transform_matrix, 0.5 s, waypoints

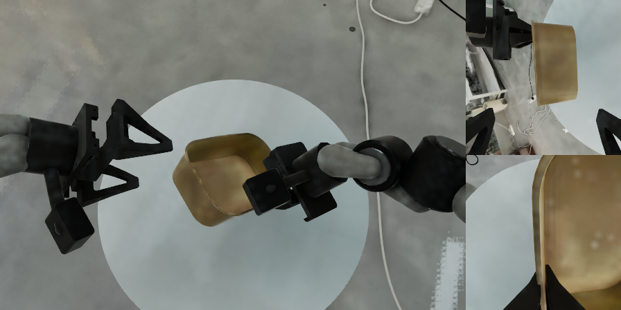R 435 -46 152, -20 62 -76, 90 42 11, 2. L 461 102 262, 5 -77 -63, -25 60 -76, 89. Base. Camera 299 -15 709, 36 2 -93, -1 -100 -3
right matrix: -0.388 0.899 -0.202 0.435 0.663 0.424 0.617 -0.046 0.641 0.105 -0.761 0.152; gripper: 0.002
left matrix: -0.967 -0.248 0.053 0.461 -0.197 0.603 -0.773 0.102 0.160 -0.759 -0.632 0.262; gripper: 0.089
base: 0.000 0.000 0.000

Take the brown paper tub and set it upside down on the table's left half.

right matrix: -0.136 0.978 -0.159 0.420 0.650 0.209 0.731 -0.034 0.748 -0.004 -0.664 0.156; gripper: 0.001
left matrix: -0.967 -0.248 0.053 0.461 -0.197 0.603 -0.773 0.102 0.160 -0.758 -0.632 0.262
base: 0.000 0.000 -0.001
